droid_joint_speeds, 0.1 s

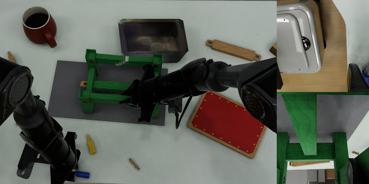R joints 31 143 -77 89 34 45, 335 60 89, 4 70 -71, -100 6 0, 14. L joints -22 132 -33 -81 9 -24, 166 191 23, -15 -11 -98, 98 -16 -13, 25. Camera -23 23 955, 40 1 -92, 2 -100 0

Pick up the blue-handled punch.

[0.00, 0.00, 0.00, 0.00, 0.00, 0.00, 1.00, -0.03, 0.11, -0.02, -0.60, 0.00, 0.57, 0.74]
